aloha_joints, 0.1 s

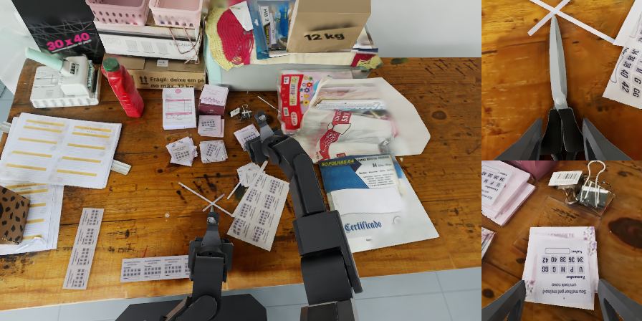R joints -33 21 17 -59 -26 24 45, 598 -242 27, 61 31 -73, 44 -90 -1, 64. L joints 2 11 -54 93 -18 45 -78, 302 -93 17, 50 -6 -86, -13 -99 -1, 36. Camera 148 -87 821, 44 -12 -89, -9 -99 8
[0.037, 0.192, -0.939, 1.616, -0.319, 0.778, -1.366, 0.36, -0.581, 0.365, 0.303, -1.023, -0.457, 0.417, 0.779, 0.64]

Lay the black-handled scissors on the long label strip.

[0.037, 0.192, -0.939, 1.616, -0.319, 0.778, -1.366, 0.09, -0.538, 0.401, 0.262, -1.180, -0.517, 0.405, 0.873, 0.65]
